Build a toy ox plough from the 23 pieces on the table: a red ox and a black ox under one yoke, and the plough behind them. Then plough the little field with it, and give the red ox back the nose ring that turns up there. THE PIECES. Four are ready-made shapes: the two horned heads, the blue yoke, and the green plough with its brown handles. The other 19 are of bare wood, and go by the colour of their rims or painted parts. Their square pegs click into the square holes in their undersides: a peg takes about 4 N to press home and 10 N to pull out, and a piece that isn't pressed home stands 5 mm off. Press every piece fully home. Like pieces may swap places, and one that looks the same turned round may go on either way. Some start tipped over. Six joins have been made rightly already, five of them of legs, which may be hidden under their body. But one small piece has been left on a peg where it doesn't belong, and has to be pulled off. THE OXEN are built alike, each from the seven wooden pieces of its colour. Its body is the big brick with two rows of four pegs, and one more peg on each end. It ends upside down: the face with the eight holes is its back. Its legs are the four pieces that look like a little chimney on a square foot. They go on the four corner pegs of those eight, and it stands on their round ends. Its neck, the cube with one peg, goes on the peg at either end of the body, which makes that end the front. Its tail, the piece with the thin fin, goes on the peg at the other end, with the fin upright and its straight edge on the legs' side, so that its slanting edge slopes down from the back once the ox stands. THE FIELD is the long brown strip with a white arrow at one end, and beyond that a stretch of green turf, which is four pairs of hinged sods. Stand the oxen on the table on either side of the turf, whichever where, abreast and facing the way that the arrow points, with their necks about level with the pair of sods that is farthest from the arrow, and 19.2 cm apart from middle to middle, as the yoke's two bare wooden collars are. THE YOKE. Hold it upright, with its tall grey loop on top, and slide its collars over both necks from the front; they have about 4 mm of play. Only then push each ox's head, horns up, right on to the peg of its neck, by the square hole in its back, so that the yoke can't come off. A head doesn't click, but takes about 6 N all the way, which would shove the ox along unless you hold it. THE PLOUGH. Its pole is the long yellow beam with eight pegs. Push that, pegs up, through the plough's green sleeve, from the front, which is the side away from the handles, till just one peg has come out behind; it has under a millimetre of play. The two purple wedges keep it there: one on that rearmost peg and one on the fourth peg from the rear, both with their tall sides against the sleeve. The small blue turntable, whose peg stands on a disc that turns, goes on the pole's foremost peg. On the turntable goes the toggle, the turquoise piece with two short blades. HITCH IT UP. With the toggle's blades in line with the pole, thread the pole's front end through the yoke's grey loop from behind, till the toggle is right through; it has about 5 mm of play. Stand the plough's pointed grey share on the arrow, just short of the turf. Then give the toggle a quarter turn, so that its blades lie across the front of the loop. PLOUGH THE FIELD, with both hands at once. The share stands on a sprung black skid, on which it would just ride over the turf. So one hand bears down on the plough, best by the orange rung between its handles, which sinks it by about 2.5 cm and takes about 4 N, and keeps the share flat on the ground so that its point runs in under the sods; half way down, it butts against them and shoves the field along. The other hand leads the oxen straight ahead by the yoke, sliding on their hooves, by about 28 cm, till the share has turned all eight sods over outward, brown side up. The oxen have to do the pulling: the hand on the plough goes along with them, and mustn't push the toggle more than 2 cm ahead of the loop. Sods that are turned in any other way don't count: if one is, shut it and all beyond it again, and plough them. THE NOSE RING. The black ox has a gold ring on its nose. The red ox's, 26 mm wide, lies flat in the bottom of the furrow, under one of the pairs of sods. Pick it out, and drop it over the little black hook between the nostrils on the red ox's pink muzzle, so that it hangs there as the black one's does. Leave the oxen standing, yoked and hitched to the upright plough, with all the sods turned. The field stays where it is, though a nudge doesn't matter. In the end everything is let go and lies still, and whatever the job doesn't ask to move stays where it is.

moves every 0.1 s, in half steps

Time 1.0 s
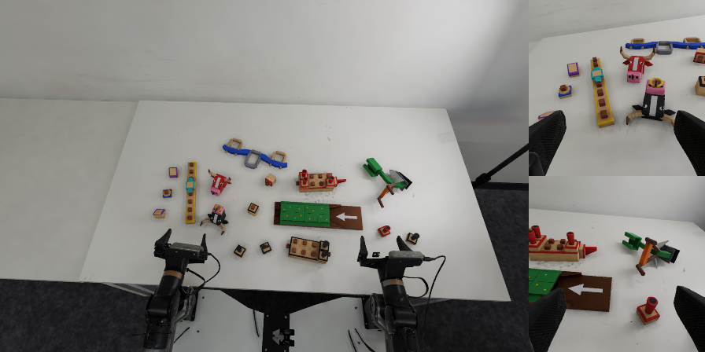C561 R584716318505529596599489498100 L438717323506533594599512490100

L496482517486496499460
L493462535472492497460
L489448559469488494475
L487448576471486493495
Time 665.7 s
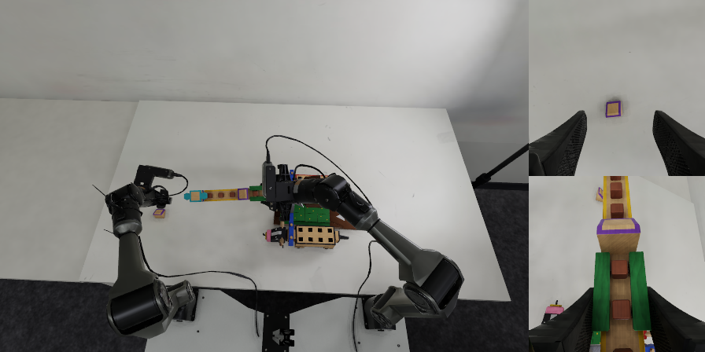C561 R493683339436571528495459591042 L410708351490588546598516489060

R435510481482488500490 L468544483481484493500
R438518481482490497490 L473548486481486493500
R432528478481488495490 L473558489477488491500
R421536477478486495490 L468570490473488489500
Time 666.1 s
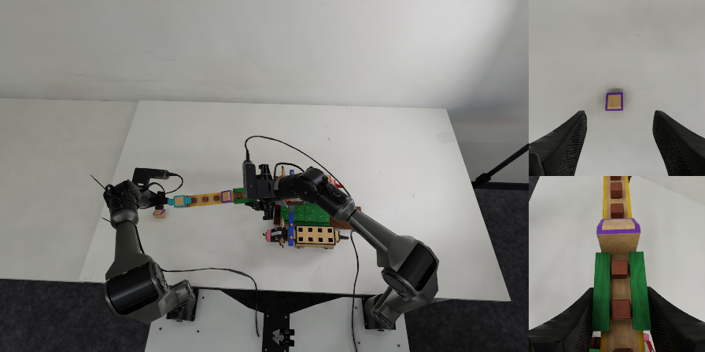C561 R482686339436574519489467594042 L405717351493593536599510496060

R442530478482490494490 L475552489478492492500
R447538474482490494490 L480556488478494492500
R446542472481490493490 L484564490474494490500
R436552470480488491490 L484578490470494489500
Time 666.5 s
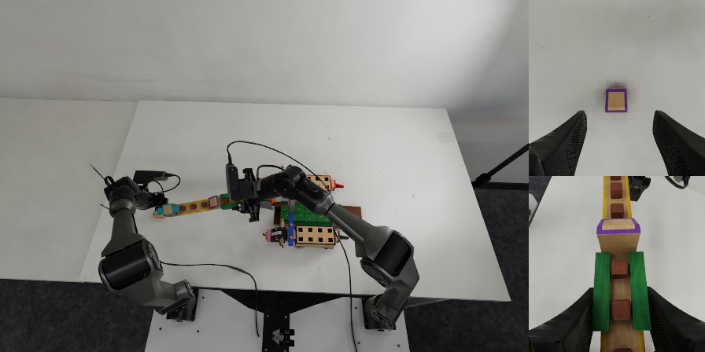C561 R474691338437577512484473595042 L403726352496596526600504498060

R453542471482492494490 L487558487478496492500
R456546469481492493490 L490528485486498496500
R455550467481490493490 L493506488493500501500
R448560465480490491490 L494500489
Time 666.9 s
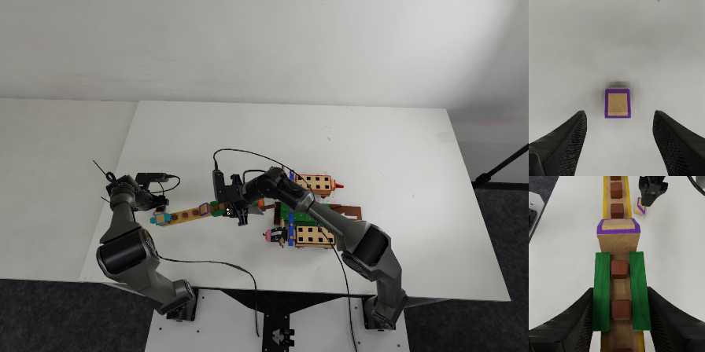C561 R465702336441581502479482596042 L402733352500598518600500499060

R462546467484492493490 L494500487
R468550464484492490490 L496500485
R467554463483492488490 L497500487
R461564459480490488490 L497500487
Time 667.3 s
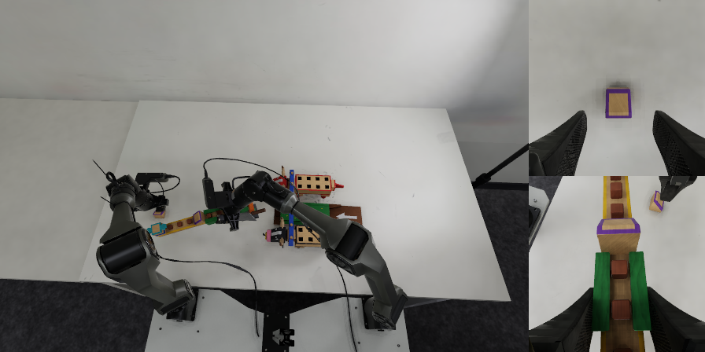C561 R459711333445583495475490596042 L402733352499598518600501499060

R472552463484492490490 L497500487
R479552463485492492490 L497500487
R482546466486494493490 L497500487
R482544466486494493490 L498500488
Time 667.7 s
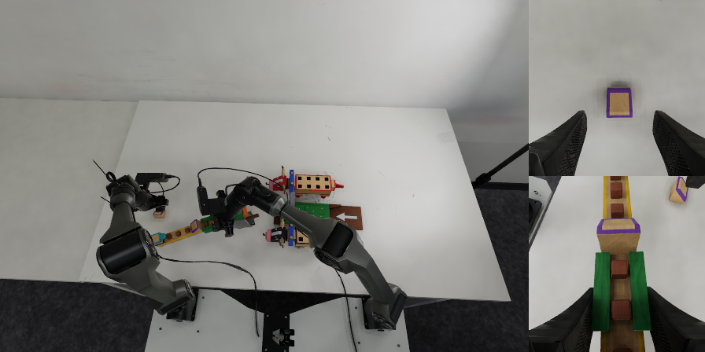C561 R455721331449586489472496596042 L401733351499598517600501499060

R483540467488494495490 L498498491
R489524471491494495490 L499498493
R494518474492496496490 L499498496
R496516477493496498490
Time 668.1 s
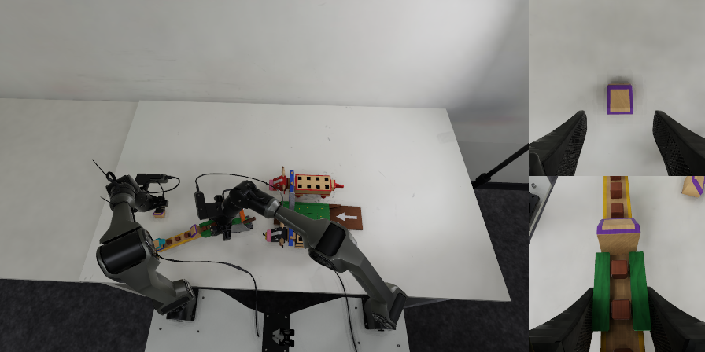C561 R453727329451586486471499596042 L401734351499599516600501499060

R498516478493496498490
R499520480493498498490
R497522481494498499490
R497520481
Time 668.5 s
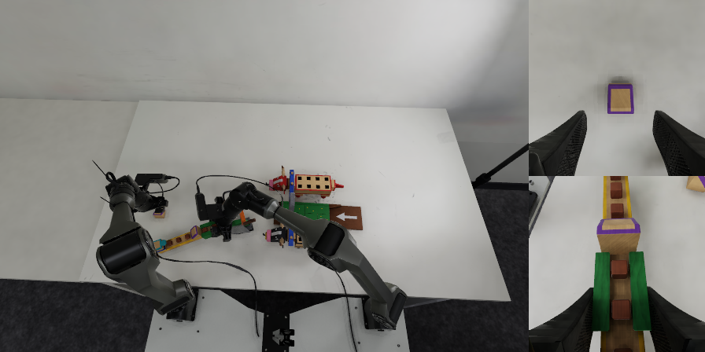C561 R453729329452586486472500596042 L401734351499599516600501499060

R497520481
R497516481494496499490
R497510481496496498490
R497504481
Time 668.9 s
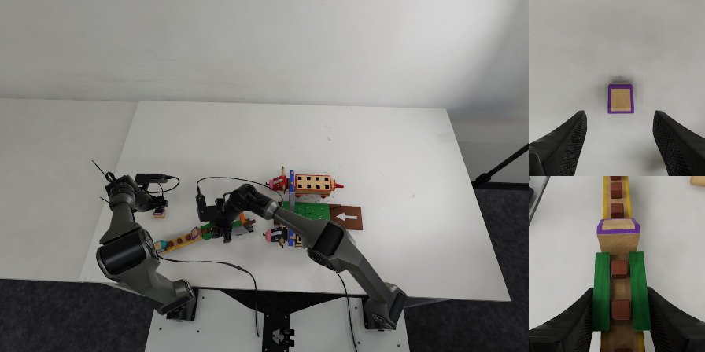C561 R453732329452586485472501596042 L401733351499599516600501499060

R497500481
R497498481
R499498483
R499498483
R499498483
R499498483
R499498483
R498498486
R500498487
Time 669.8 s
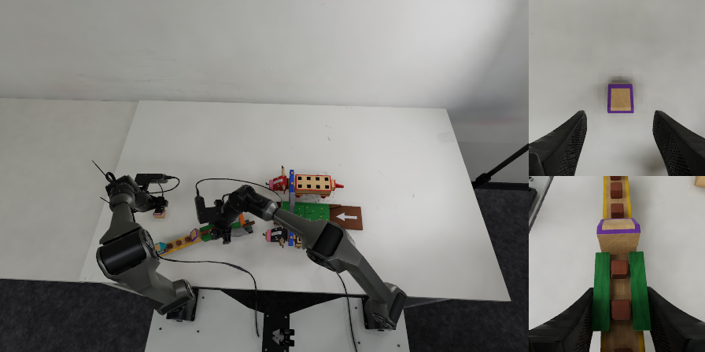C561 R453732328452586485471501596042 L401733350499599516600501499060

R501500492
R502500493
R503498495
R503498495
R503500495
R502498493
R503500495
R503500495
R503500495
R503500495
R503500495
R503506495
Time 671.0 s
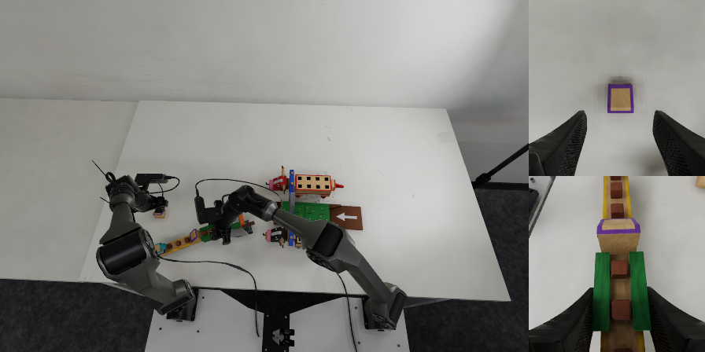C561 R453732327452586484471501596042 L401733350499599516600501499060

R503512495500502500490
R503512497
R498510501
R494502505505502503490
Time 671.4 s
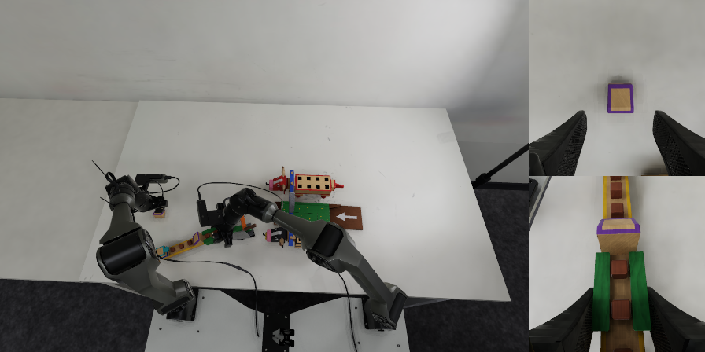C561 R454735326454587483471503596042 L401733350499599516600501499060

R492498506505502503530
R494498505504502502530
R495498504504502502525
R498500504503500500506
